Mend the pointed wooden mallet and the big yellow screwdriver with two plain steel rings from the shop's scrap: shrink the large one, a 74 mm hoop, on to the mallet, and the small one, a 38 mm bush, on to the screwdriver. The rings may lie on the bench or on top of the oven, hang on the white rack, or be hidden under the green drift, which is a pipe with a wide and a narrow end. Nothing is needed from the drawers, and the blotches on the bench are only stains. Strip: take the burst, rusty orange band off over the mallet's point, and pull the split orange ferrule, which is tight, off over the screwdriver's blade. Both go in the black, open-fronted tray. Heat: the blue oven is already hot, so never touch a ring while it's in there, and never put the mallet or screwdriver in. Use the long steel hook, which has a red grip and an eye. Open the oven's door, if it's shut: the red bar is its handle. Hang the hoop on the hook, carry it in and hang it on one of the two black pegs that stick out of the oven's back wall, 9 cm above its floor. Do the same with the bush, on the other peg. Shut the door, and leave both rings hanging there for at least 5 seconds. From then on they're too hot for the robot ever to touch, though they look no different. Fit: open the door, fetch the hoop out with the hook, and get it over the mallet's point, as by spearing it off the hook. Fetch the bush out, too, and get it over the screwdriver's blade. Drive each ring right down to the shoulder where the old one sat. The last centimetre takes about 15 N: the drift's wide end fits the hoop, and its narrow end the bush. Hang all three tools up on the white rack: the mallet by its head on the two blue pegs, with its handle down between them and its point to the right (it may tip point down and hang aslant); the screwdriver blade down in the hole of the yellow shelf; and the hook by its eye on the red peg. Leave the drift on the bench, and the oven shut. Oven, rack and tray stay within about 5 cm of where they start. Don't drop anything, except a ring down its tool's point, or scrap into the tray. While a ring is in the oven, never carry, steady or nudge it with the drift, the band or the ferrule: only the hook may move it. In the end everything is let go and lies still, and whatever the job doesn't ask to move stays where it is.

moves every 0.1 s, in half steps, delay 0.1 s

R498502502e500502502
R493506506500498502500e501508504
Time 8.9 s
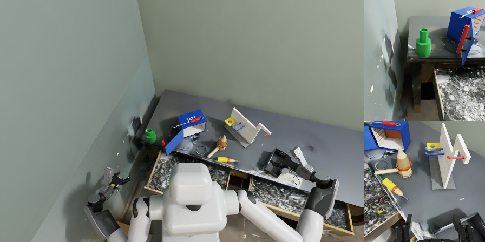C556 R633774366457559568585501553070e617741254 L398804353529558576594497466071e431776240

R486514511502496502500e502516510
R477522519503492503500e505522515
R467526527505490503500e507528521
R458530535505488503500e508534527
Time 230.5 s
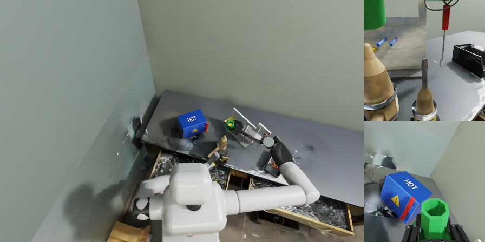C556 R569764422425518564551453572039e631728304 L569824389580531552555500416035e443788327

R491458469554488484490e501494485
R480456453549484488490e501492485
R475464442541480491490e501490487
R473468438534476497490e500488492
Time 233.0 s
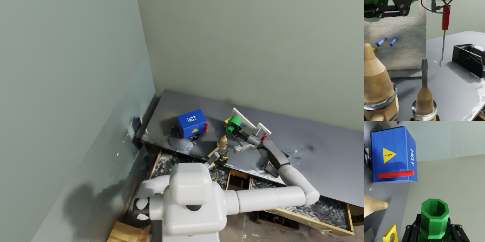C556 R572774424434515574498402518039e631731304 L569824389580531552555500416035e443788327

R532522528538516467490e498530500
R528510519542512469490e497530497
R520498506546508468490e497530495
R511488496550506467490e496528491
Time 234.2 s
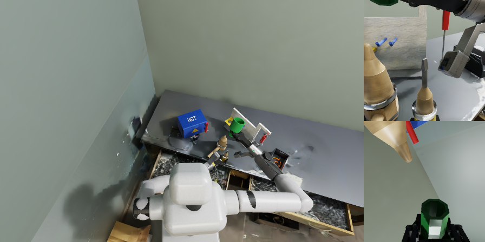C556 R572767410429474566445462426039e630744298 L569824389580531552555500416035e443788327

R474520428531484475490e497512478
R477524431528486478490e498510482
R483526440523488483490e499508484
R487522450517490486490e497506486
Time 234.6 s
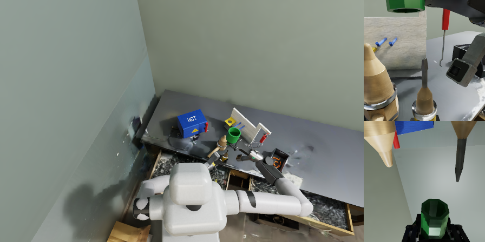C556 R566770395417474550450491414039e629746294 L569824389580531552555500416035e443788327

R493518465512492489490e498506488
R498510480507496494490e499504494
R501506494e499504496
hold
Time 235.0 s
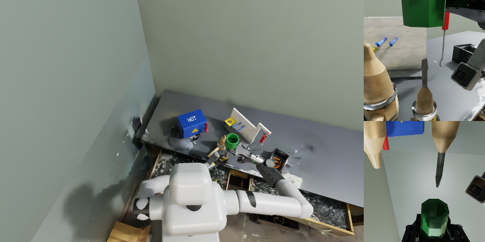C556 R564773389413476544455501411039e629746293 L569824389580531552555500416035e443788327

hold
hold
hold
hold
hold
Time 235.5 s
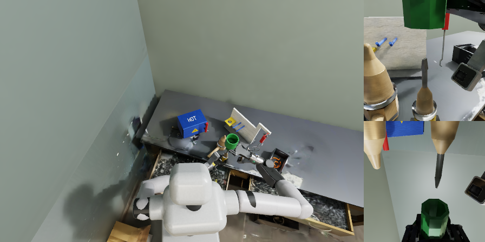C556 R564773389413476544455501411039e629746293 L569824389580531552555500416035e443788327

hold
L500464500
L500428500
L501402504
L500404502
L498406502
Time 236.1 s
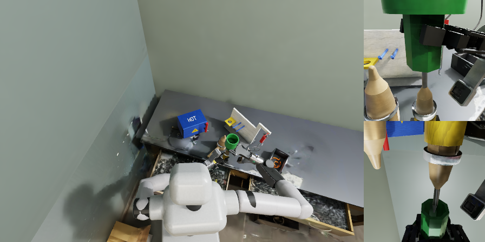C556 R564773389413476544454501411039e629747293 L570811389580532552555499416035e441786329

L500404502
L499432504
L500458502
L500476500
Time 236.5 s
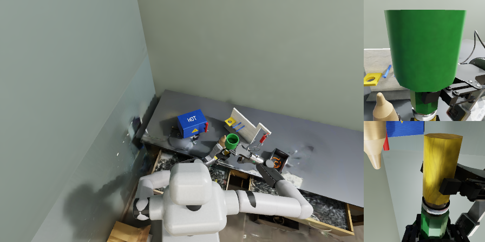C556 R564773389413476544454501411039e629747293 L569796389580531552555500416035e440784332

L500474500
L500472500
L502468502
L504462501
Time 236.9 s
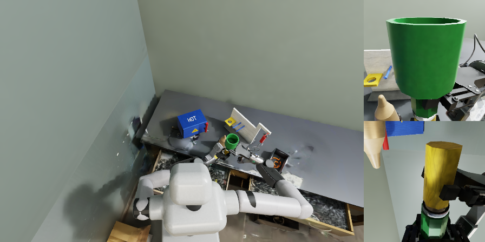C556 R564773389413476544455502411039e629747293 L569794389579533551555500416035e440783333

L504456501
R502506500 L506460501503500495490e501490514
R504508499 L506464501505500495490e501490512
R502508500 L506476501505500495490
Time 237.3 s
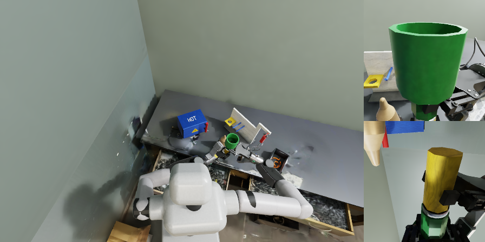C556 R564772389414475544454502411039e629747293 L569792389579534552555500416035e440783334

R502510498 L506476499503500495490
R502510498 L504476499
R502510498 L504476499
R502512500 L506478499
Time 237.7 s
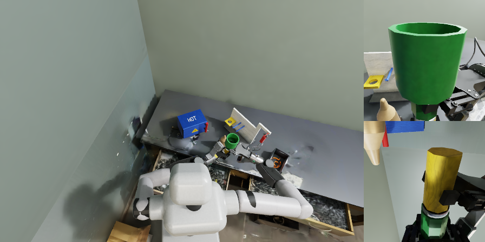C556 R564771389414474544454502411039e629747293 L569791389579534552555500417035e440782334

R502514500 L506482499
R502514498 L506484499
R503518497 L505488497
R503518497 L505488497
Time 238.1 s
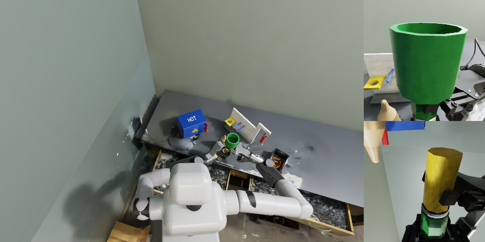C556 R564771389414474543454503411039e629746293 L569791390579533552555500417035e440782334

R502488498 L503488497
R502458498495500497490 L503490497
R499426496495498497490
R497404497 L495526497
R499382496 L493542497496502509490
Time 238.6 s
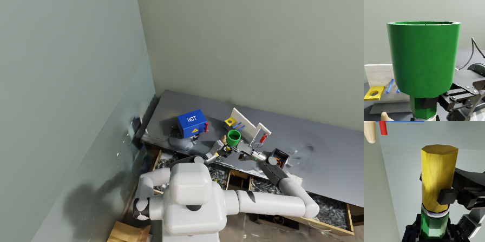C556 R564760389413477544455501411039e631738291 L570784389580527553555500416035e441782335

R503376495 L492534502495500507490
R501424496 L491522508
R499472496 L495512505
L497506503
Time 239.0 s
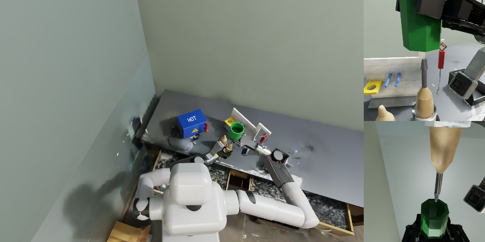C556 R565742389414476544454501411039e629742282 L570788389580531552554500416035e440782335

L497504503
hold
hold
hold
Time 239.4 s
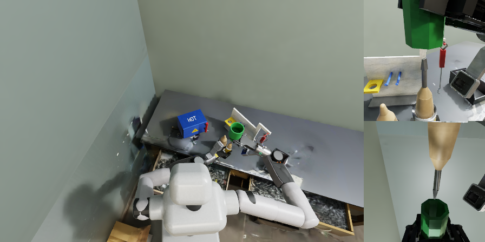C556 R565742389413476544455501411039e629742282 L569788389580531552555500416035e440782334

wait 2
L502498498494500493490e499504494
L503492493479496476490e496512482
L499486496462490457490e493522469
L489486506453482444490e493528458
L476490519451476443490e492528455
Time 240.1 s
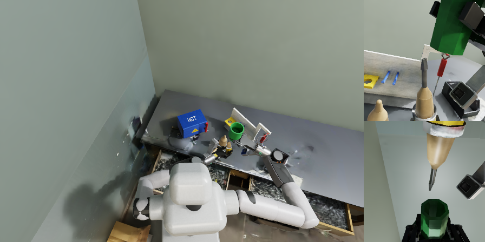C556 R564742389413476544455501411039e629742281 L570786389583522550555471422035e439785331

L469500525456478454490e493524458
L474504520471484471490e496516472
L488502509489492488490e498506488
hold
